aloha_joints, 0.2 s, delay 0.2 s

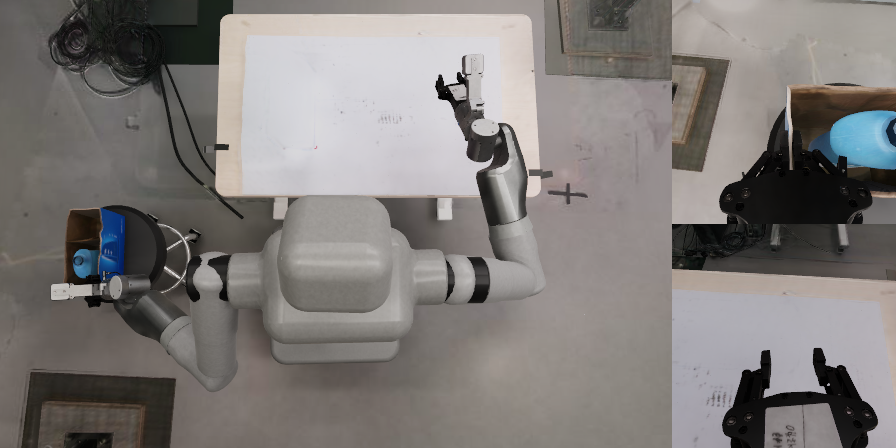R joints 0 44 -4 -115 56 47 -18, 512 -295 213, 83 11 -55, 14 -99 1, 41. L joints 42 9 -49 -91 -63 10 38, -34 708 3, -7 79 -62, 100 9 0, 4. Camera -10 7 1323, 13 -1 -99, 1 -100 1
[0.732, 0.154, -0.858, -1.585, -1.095, 0.172, 0.665, 0.05, 0.004, 0.774, -0.072, -1.999, 0.972, 0.822, -0.310, 0.59]

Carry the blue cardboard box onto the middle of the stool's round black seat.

[0.727, 0.159, -0.854, -1.567, -1.089, 0.166, 0.655, 0.00, 0.004, 0.774, -0.072, -1.999, 0.972, 0.822, -0.310, 0.60]
